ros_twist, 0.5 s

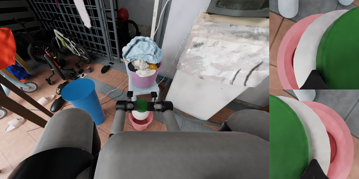R 475 -64 354, 53 24 -82, 13 -97 -19, 0. L 476 70 359, 53 -26 -81, -14 -97 22, 0. Base. Camera 62 59 991, 69 0 -73, 1 -100 0

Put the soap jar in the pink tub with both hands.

right_twist: {linear: {x: 0.000, y: 0.000, z: -0.010}, angular: {x: 0.01, y: 0.00, z: 0.00}}
right_gripper: {position: 0.000}
left_twist: {linear: {x: -0.001, y: 0.000, z: -0.008}, angular: {x: 0.00, y: 0.00, z: 0.00}}
left_gripper: {position: 0.000}
cmd_vel: {linear: {x: 0.000, y: 0.000}, angular: {z: 0.000}}
